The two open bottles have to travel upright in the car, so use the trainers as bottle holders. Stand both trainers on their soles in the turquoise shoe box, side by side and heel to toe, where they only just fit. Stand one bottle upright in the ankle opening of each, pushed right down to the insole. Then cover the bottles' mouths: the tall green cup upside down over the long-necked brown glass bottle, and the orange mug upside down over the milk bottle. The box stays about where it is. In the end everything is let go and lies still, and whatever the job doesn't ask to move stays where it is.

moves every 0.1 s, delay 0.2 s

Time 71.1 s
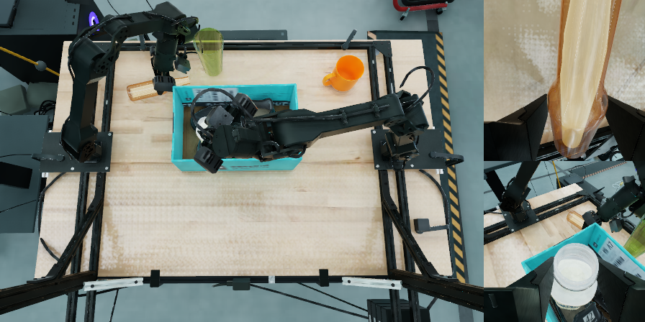C577 R475680311431558544553499585037 L431740365468586461520466408052

R500516500
R499515500
R500515499
R500513500
R500515500
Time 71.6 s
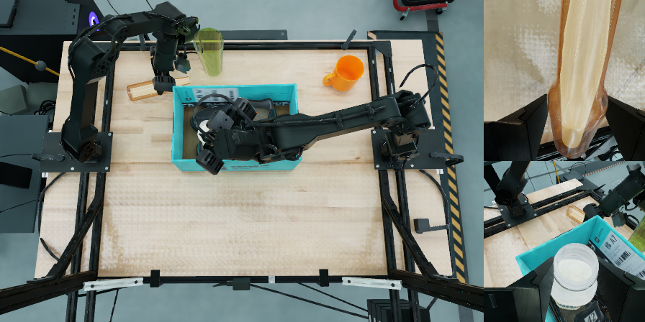C577 R475688311431558544553499585037 L431740365468586461520466408052

R500514500
R500516500
R500514499
R500512500
R500513500
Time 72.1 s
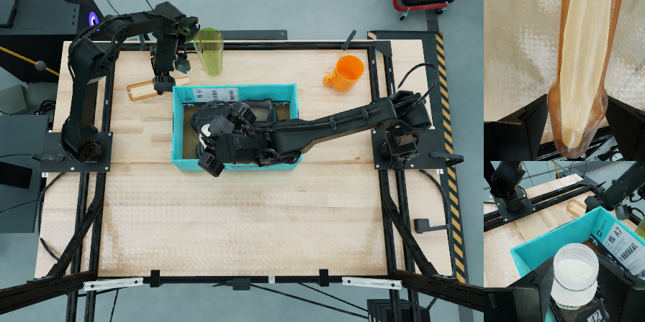C577 R475694311431558544553500584037 L431740365468586461520466408052

R500511500
R500510499
R500509499
R500509500
R500509500
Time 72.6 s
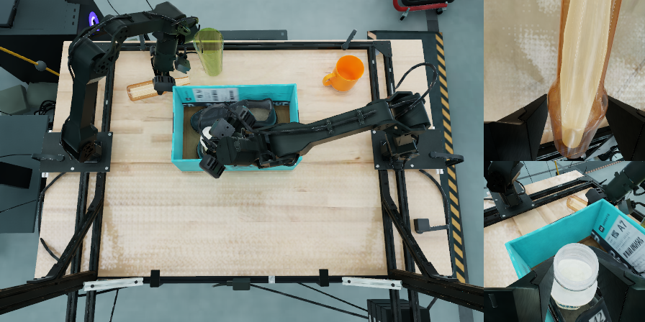C577 R475699311431558544553500584037 L431740365468586461520466408052

R500508500
R501506500
R501506500
R500506500
R500506500
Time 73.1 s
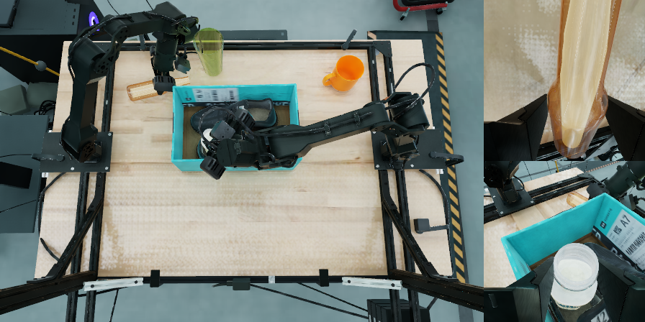C577 R475702311431558544553500585037 L431740365468586461520466408052

R500506500
R500506500
R500506499
R500506500
R501506500
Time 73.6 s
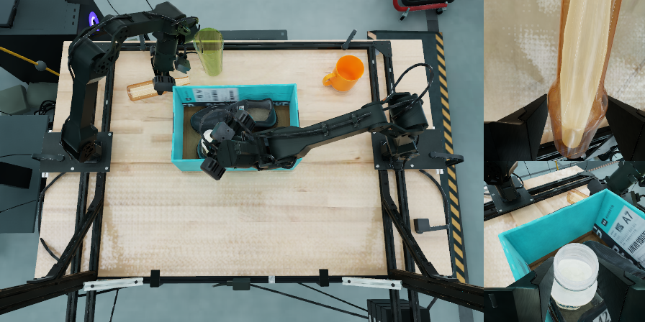C577 R475705311431558544553500585037 L431740365468586461520466408052

R501506500
R500506500
R500505500
R501505499
R501505500
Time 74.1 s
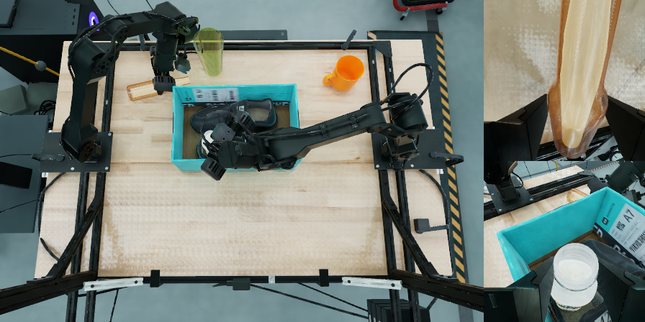C577 R475705311431557544554500584037 L431740365468586461520466408052

R501504499
R501504500
R501504500
R501504500
R500503499
R501502500
R500502500500500499530
R500503500500500499530
R500501500500500499526
R500497499500500500507
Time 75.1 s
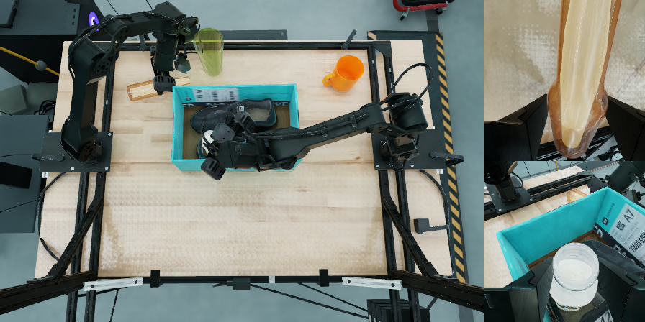C577 R475707311431558544553499585049 L431740365468586461520466408052

R500496500
hold
hold
hold
hold
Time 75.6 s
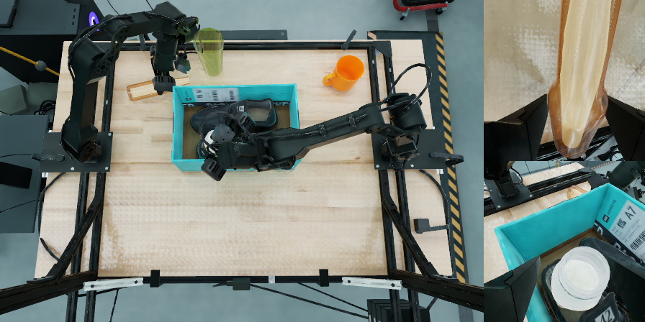C577 R475707311431558544553499585066 L431740365468586461520466408052

R508486496
R516473490500500499500
R515463490
R510459494
R505476498
R501492500
R500502499
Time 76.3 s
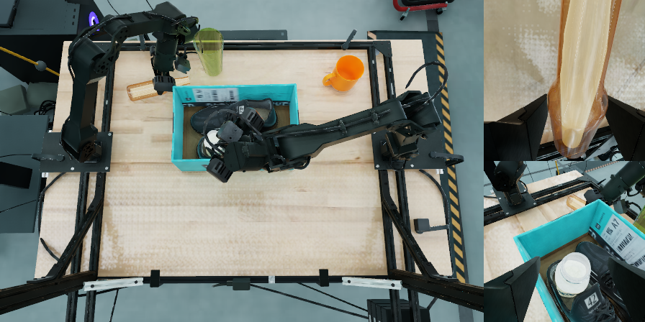C577 R481692308432559544553499585066 L431740365468586461520466408052

hold
R501502503501500499500
R503504514501501498500
R507506528501502496500
R512509541501502493500
R518511552501503491500
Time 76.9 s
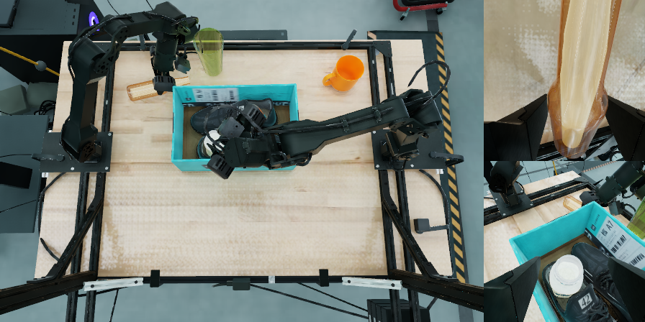C577 R482692313434560546555497584066 L431740365468586461520466408052

R525514562500505489500
R533516567500505488500
R542518570499505488500
R551518570497506488500
R560519567495507488500
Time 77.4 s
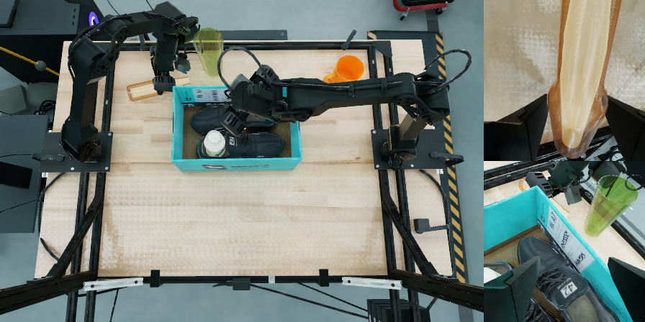C577 R496699345450571550560486579066 L431740365468586461520466408052

R568520562494507488500
R573520554493506489500
R577520545492506490500
R578519535491506492500
R577519525490506494500
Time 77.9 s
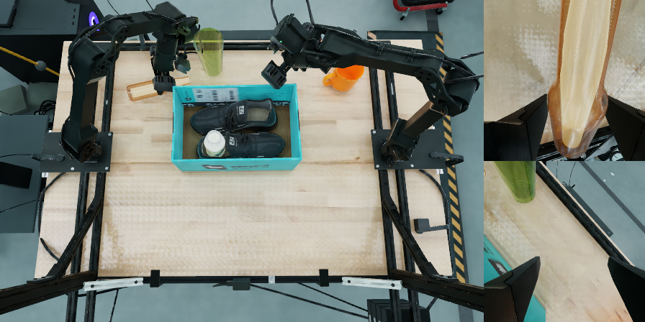C577 R531709375471584546566483573066 L431740365468586461520466408052

R574517516490506496500
R570517507490506498500
R564515500491506499500
R557514495492506501500
R549512491493505502500
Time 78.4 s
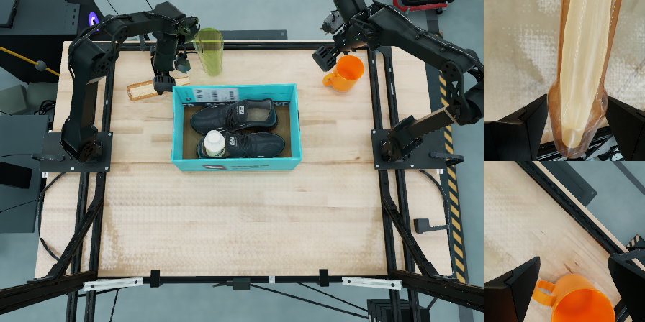C577 R565716383481592535573489568066 L431740365468586461520466408052

R540510489494505503500
R532509489495504502500
R524506491497503502500
R517505492498502502500
R509503495
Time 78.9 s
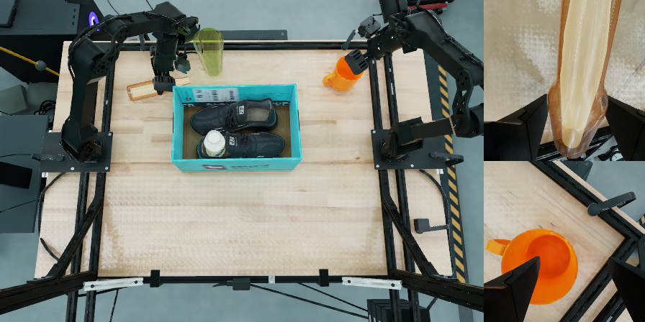C577 R588721378480594527580500561066 L431740365468586461520466408052

R503502497
hold
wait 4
L501486500506499496490
L502473501512499491490
L505462503517499490490
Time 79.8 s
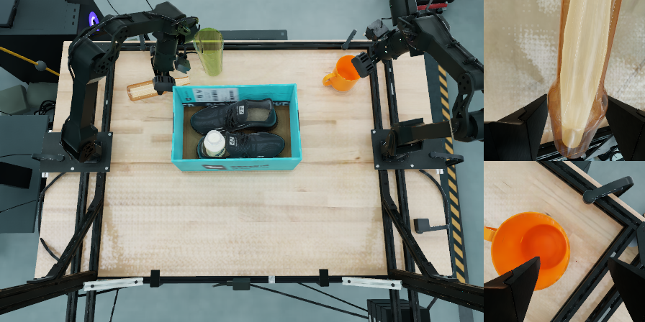C577 R590722377479594526580501560066 L431740365468587462520467408052

L507459503518498492490
L508457504518497493490
L508457504518496493490
L509456506519496492490
L509456506519497492490
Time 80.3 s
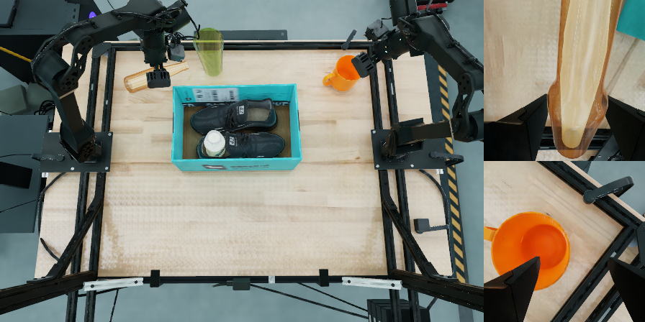C577 R590722377479594526580501560066 L434721366483598488520491402052

L509455506519497492490
L509456505519497493490
L508455505519496493490
L508455504518496493490
L508454503518497493490
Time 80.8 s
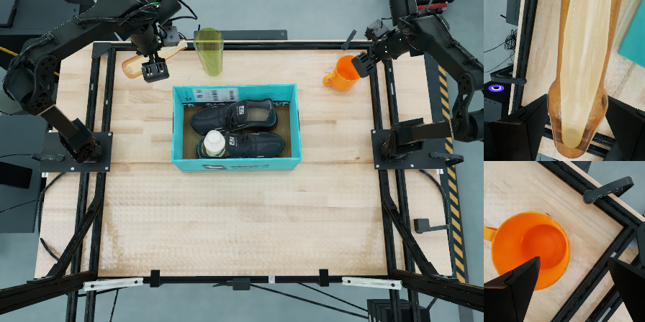C577 R590722377479594526580501560066 L438699368496598519526519405052

L506454504518497493490
L504472502511498495490
L501491501503499498490
hold
hold
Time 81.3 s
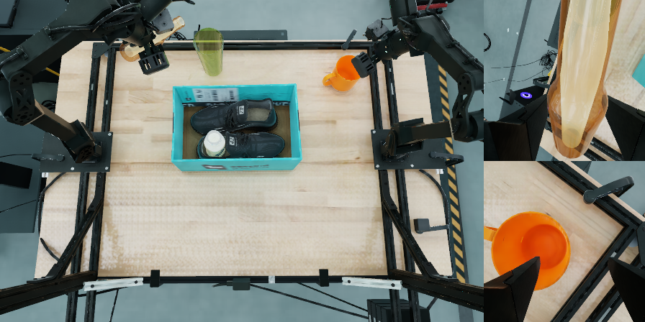C577 R590722377479594526580501560066 L442681369504590543533539414052

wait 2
L503499501501499499490
L514499503505498497490
L529500505508496494490
L544499506511493490490
L556498503513491486490
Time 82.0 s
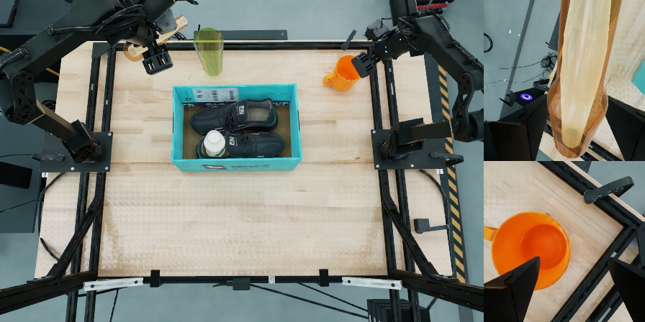C577 R590722377479594526580501560066 L447681370507588548536543417052

L566497497514490481490
L572496490514490476490
L574495481513490473490
L572494472511490471490
L567496464508491470490
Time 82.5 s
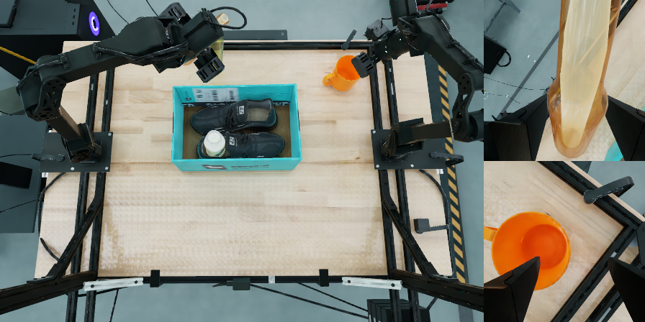C577 R590722377479594526580501560066 L476681368522571567561544434052

L559496459505493470490
L550496458503494472490
L539497462501495476490
L527499469500497481490
L515500481500498489490
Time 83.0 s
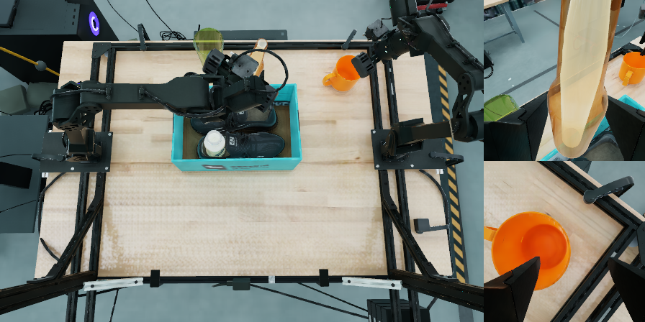C577 R590722377479594526580501560066 L506680348541547578584514447052

L506499493500499496490
L501498500
hold
hold
hold
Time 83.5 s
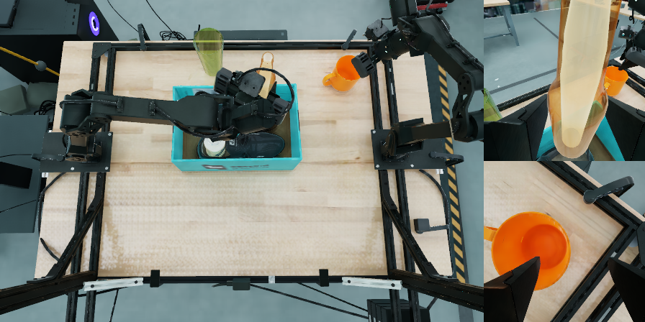C577 R590722377479594526580501560066 L512680341545541579586503449052

hold
R498503502500500500468 L500506498
R496506503500500500468 L499512498
R496508502500499500480 L499515496
R496508502 L499514497
R496509502500499500500 L499514497500500499490
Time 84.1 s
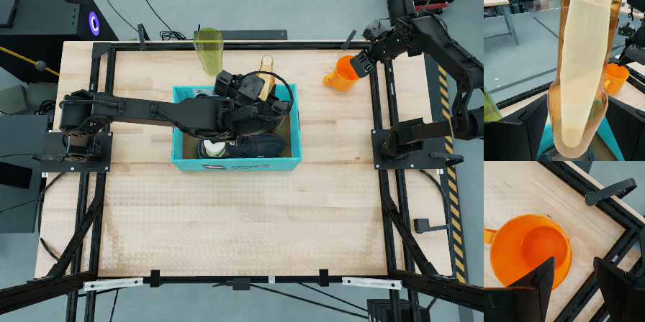C577 R589723377479594526579501561036 L511683341545541579586503449052

R497506502 L499509499
R499506502 L500510499
R499508502 L499511500
R498509502 L500514501
R498509502 L500515500
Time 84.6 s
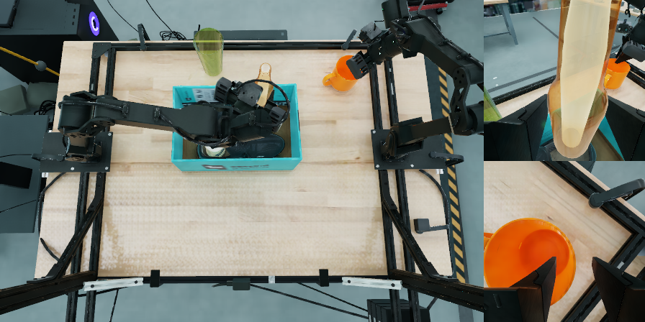C577 R588727378478594526579501562034 L511689340546541579586502449052

R498509502 L500514500
R498508502 L500513500
R499505501 L500513501
L500515501
L500515500
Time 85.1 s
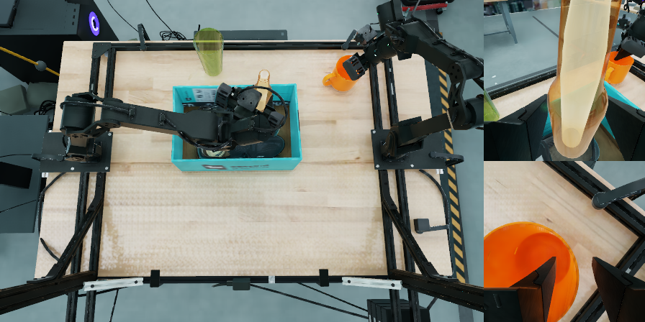C577 R586731379478594526579501562034 L511696340546541579586502449052

L501514500
L501512500
L500511500
L500509500
L500508500
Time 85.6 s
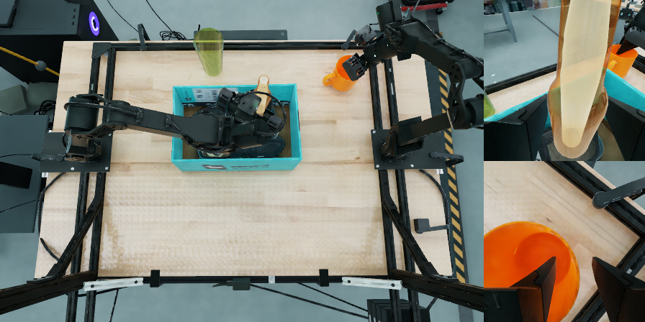C577 R587731379478594526579501562034 L511703340546541579586502449052

L499509501
L500509500
L500507500
L500505499
L500505500
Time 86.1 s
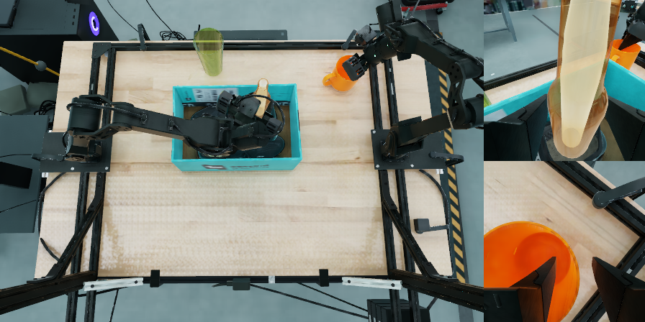C577 R587731379478594526579501562034 L511707340546541579586502449052

L500504500
L500505501
L500505500
L500505500
L500505500
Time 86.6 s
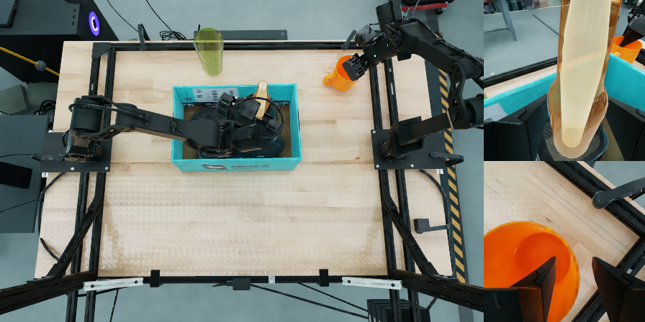C577 R587731379478594526579501562034 L511709340546541579586502449052

L500504500
L500505500
L500505500
L500505501
L500505500
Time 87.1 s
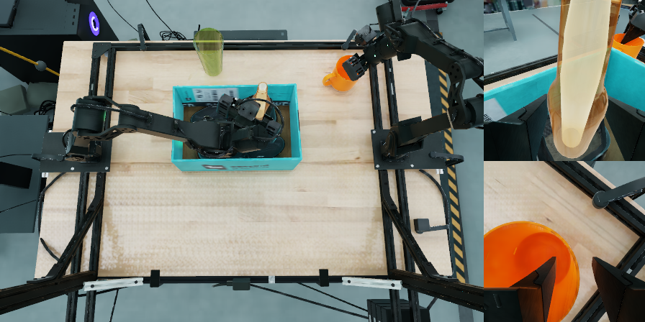C577 R587731379478594526579501562034 L511711340546541579586502449052

L499503501
hold
hold
hold
hold
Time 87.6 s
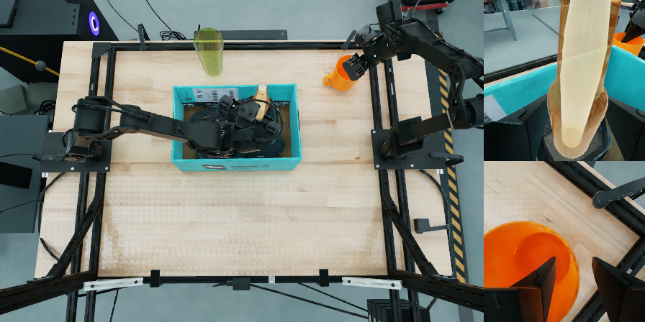C577 R587731379478594526579501562034 L511712340546540579586502449052

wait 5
R500500500500500500466
R500500500500499500466
R501500500500500500479
hold
hold
hold
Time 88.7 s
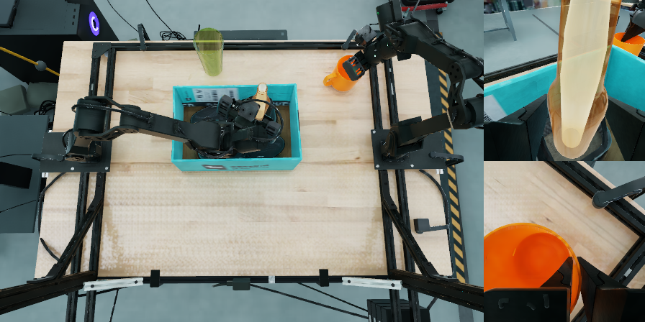C577 R587731379478594526579501562004 L511712340546540579586502449052

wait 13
R499495499501499500496 L500500500500500500514
R498489499502499501496 L500500500500500500512
R498485499502499501496 L500501500500500500510
R499485499502498502496
R499485499502498502496
R496486498504498503496
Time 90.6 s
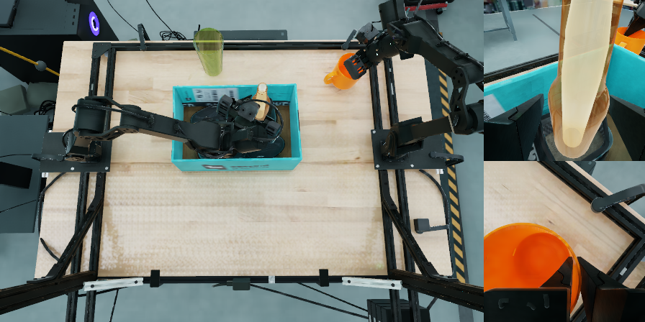C577 R586727379477593528578500563004 L511713340546541579586502449063

R494487496506496503496
R493487496507496504496
R493487496507496504496
R496491497505497503496
R492486494508495505496 L498485497
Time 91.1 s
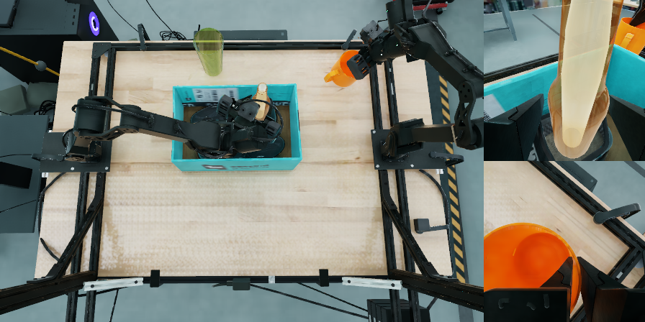C577 R584720378470589535575499567004 L511712340546540579586502449063

R487478490512492507496 L497469494
R483473487514491508496 L497460493
R483472486514491509496 L496462493499501500500
R483473484513490509496 L495464486497503496500
R482473484514490509496 L494463480494504491500
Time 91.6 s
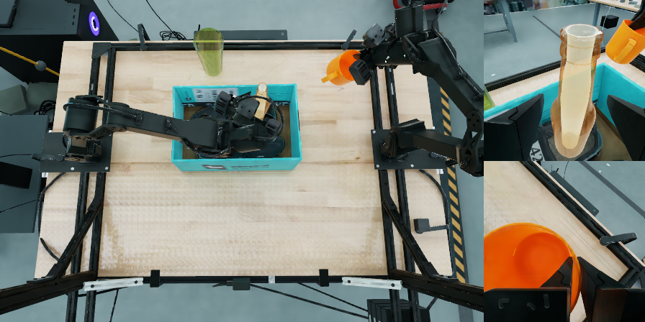C577 R578710373457578546567493574004 L510701338546541579586502449063

R482473483514490509496 L496465473493506487500
R483473483514491509496 L498467469492507486500
R483472482513491509496 L502469467492508486500
R483472481513490509496 L504469468492508486500
R484472480513490509496 L507468468492508485500
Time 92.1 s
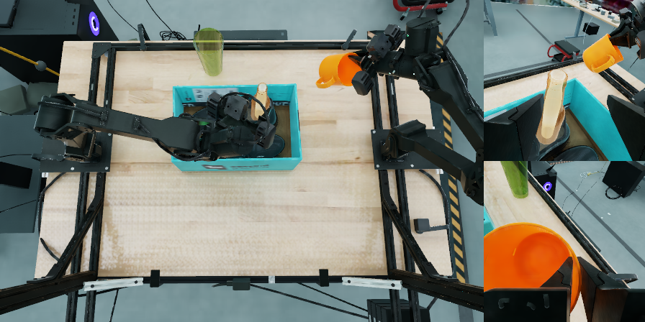C577 R568695364436555554554483582004 L508682324562539568578478442063

R485474480513490509496 L508468468492509485500
R486473479513490510496 L509469469491509485500
R487473480513490509496 L509469469492508486500
R487472479513490509496 L510469469492508486500
R488473479513490509496 L510469469492508485500
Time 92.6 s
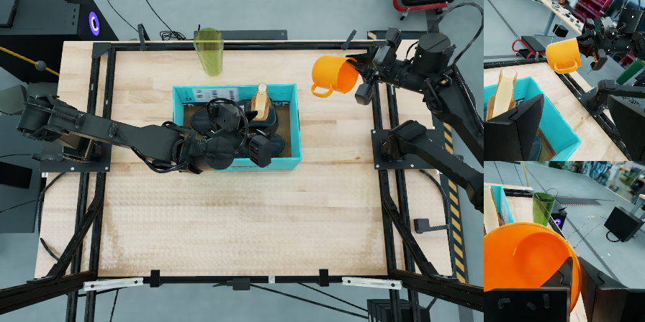C577 R561682355421533551544473586004 L511668310578531555563454437063

R489473479513490510496 L511470471491508486500
R489474479513490509496 L512470472491508486500
R490474478513490509496 L514472475491509486500
R491474478512490509496 L515475476492509485500
R493479483509492507496 L514482485494506489500
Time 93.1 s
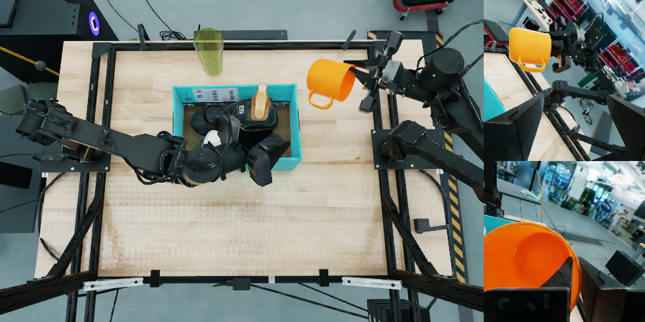C577 R554667343408506538532458585004 L518653294591516538538430440063

R495485488507494505496 L511489491495504492500
R496489490506496504496 L510492495496503494500
R496489490505496504496 L510492495496504494500
R497490491505496504496 L508492495497503495500
R498490491505496504496 L505497497498502497500
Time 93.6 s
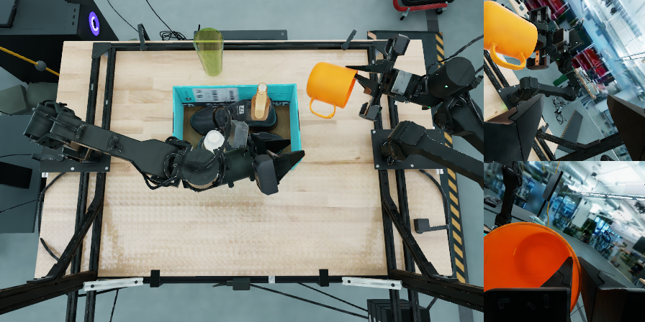C577 R552659336404492528528450582004 L523647289595506530523421444063

R497490490505496504496 L502499499
R497488490505496504496
R498489490505496504496
R498490491505496504496
R498490490505496504496
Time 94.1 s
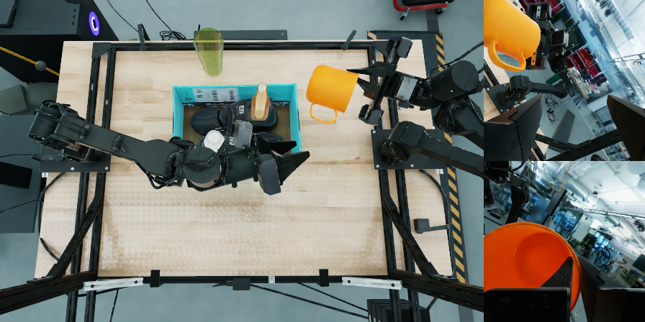C577 R551653331404483521526446580004 L525646288596503528519418446063

R498490490505496504496
R498489490505496504496
R497489490505496504496
R497490490505496504496
R498490490505496504496
